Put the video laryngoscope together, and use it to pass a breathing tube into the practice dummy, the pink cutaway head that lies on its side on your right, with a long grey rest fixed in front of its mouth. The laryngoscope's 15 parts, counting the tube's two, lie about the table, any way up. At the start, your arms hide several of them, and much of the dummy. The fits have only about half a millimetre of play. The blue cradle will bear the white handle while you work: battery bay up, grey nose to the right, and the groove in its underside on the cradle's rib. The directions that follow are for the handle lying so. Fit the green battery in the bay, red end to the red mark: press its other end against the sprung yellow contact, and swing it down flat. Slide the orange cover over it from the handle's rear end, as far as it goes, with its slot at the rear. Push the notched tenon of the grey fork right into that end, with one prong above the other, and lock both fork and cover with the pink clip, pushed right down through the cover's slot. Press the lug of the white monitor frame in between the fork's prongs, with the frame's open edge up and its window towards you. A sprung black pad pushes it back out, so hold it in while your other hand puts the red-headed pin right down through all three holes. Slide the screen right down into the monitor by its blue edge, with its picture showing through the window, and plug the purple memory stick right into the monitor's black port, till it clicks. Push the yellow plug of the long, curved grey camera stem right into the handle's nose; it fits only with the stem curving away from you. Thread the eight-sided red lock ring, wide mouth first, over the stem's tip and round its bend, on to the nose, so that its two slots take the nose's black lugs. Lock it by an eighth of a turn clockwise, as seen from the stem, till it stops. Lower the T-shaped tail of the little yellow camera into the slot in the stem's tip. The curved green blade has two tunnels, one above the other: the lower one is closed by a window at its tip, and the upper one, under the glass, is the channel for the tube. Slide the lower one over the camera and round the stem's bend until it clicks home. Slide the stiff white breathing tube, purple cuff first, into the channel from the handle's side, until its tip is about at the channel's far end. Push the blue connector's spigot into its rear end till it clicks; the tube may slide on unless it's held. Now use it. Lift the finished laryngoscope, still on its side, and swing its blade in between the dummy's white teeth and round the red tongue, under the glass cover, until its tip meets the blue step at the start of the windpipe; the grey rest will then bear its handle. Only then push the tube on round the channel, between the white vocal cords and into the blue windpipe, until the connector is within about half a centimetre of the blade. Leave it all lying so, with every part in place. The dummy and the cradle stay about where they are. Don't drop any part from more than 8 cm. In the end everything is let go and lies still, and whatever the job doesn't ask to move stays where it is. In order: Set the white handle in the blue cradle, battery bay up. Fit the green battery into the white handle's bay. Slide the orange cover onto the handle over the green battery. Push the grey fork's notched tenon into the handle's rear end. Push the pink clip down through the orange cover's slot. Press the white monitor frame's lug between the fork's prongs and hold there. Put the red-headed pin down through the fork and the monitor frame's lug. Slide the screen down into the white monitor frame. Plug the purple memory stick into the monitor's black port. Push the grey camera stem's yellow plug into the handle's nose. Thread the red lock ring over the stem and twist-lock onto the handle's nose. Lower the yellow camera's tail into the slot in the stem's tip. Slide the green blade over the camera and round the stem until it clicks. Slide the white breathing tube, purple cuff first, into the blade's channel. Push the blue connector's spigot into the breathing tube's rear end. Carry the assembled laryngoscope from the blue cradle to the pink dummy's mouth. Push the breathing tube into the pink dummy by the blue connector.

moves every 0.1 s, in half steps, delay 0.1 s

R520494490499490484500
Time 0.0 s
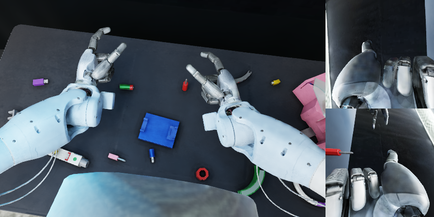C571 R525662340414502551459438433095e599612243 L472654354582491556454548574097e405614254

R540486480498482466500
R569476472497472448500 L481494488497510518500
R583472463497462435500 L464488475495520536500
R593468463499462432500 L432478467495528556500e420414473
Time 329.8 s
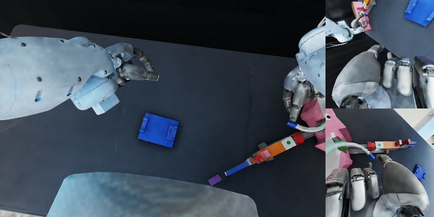C571 R594671306515566426461435435029e573568265 L498637322567574490456550574022e437537259

R504534485
R504528485
R503520490500502500500
R500510497503502500488
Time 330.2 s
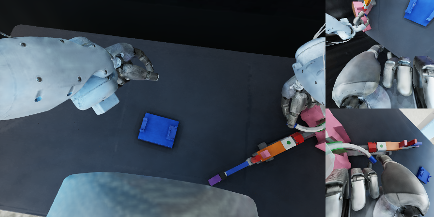C571 R595677303515566426460436435029e574570265 L498637322567574490456550574022e437537259

R500504500502500501488
R499500502500500500495
hold
hold
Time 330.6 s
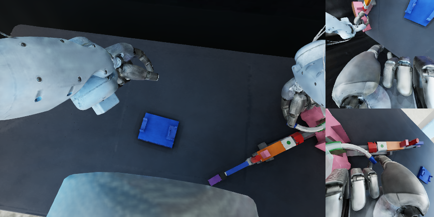C571 R595678303515566426460436434016e575571265 L498637322567574490456550574022e437537259

hold
R500500500500500500484
R500500500500500500484
R500500500500500500489
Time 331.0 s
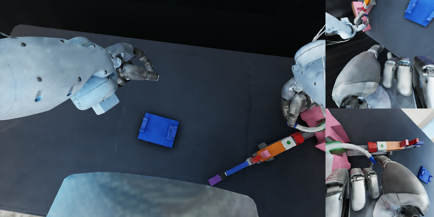C571 R595678303515566426460436435013e574571265 L498637322567574490456550574022e437537259

R500500500500500500489
R500500500500500500489
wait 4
R505498496504494505490
R510498493506488509490
R516496489502476507490
R517496488502466501490
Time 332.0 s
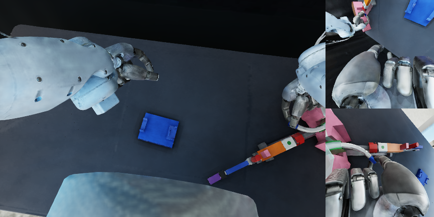C571 R596678301517568429467436431013e576569264 L498637322567574490456550574022e437537259

R520498490501464498490
R520498490500462500490
R520500490504462501490
R522500491507464500490
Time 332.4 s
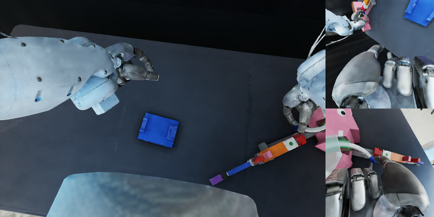C571 R600678299536569437488436424013e576565263 L498637322567574490456550574022e437537259

R518498493513472500490e520474483
R514498498517478500490e526472479
R510498500514484501490
R506500499512490501490
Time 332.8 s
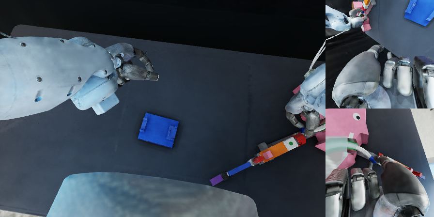C571 R603677298547574452503444417013e579560260 L498637322567574490456550574022e437537259

R503500500507494500490
hold
hold
hold
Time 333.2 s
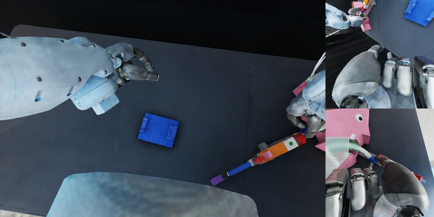C571 R604677298549575456506447415013e580558259 L498637322567574490456550574022e437537259

hold
R504500501504494501490
R508500499509488502490
R512500497515480504490
R517498498518476503490
R517498498519474504490
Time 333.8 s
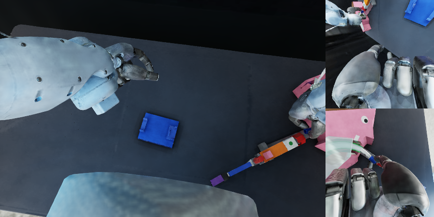C571 R606677297552579469517454413013e581556257 L498637322567574490456550574022e437537259

R516500499518474506490
R517500500517474508490
R519500502515472506490
R519500502509474504490
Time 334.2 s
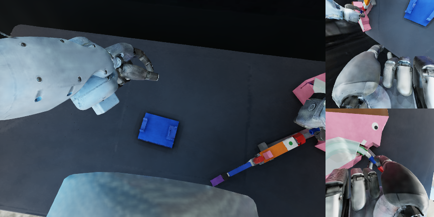C571 R610677297553584490537466413013e585553254 L498637322567574490456550574022e437537259

R516500502503476502490
R513500502500480500490
R509500502500486500490
R504500501500494500490
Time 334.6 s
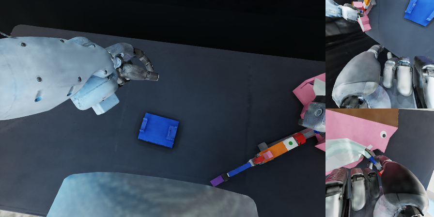C571 R613677298553585501551469420013e587554253 L498637322567574490456550574022e437537259

hold
hold
hold
R500502500500500500514
R500500500500500500514
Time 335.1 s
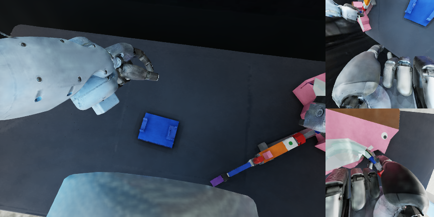C571 R613677298553585502552469420013e587554253 L498637322567574490456550574022e437537259

R500500500500500500511
hold
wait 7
R496488499
R491474498
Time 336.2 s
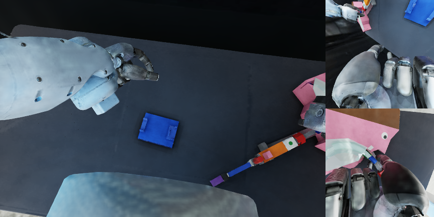C571 R613677298553585502552469421022e586553253 L498637322567574490456550574022e437537259

R487458500
R487446500
R492438501
R496432502
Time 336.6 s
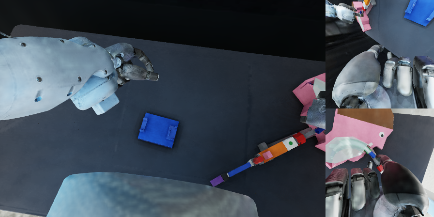C571 R611669298552585502553469421022e585547250 L498637322567574490456550574022e437537259

R499446504
R500462503
R500482500
R500494500
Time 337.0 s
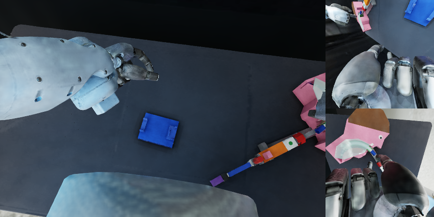C571 R610657298552585502553470421022e583539245 L498637322567574490456550574022e437537259

hold
hold
hold
hold
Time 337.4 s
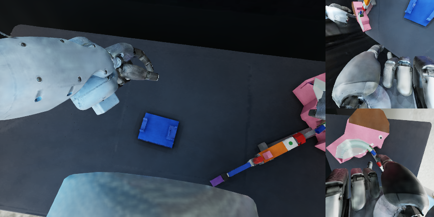C571 R610657298553585502553470421022e583539245 L498637322567574490456550574022e437537259

hold
hold
hold
hold
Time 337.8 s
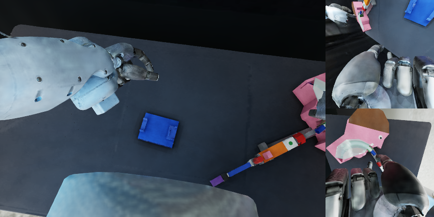C571 R610657298553585502552469420022e583539245 L498637322567574490456550574022e437537259

hold
hold
hold
hold
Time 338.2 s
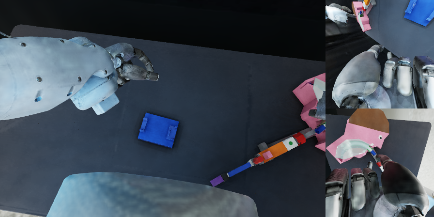C571 R610657298553585502552469420022e583539245 L498637322567574490456550574022e437537259

done
